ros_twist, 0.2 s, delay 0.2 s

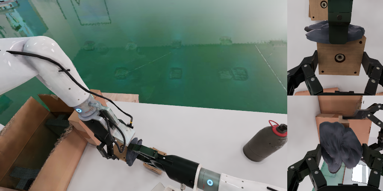R 391 181 163, 21 95 -23, 5 22 97, 73. L 394 226 157, -5 -21 -98, -98 21 0, 79. Camera 215 31 712, 61 24 -75, 24 -96 -12

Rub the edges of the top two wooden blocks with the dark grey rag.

right_twist: {linear: {x: 0.087, y: -0.022, z: -0.001}, angular: {x: 0.00, y: 0.00, z: -0.01}}
right_gripper: {position: 0.033}
left_twist: {linear: {x: 0.001, y: -0.004, z: 0.001}, angular: {x: 0.00, y: 0.00, z: 0.00}}
left_gripper: {position: 0.038}
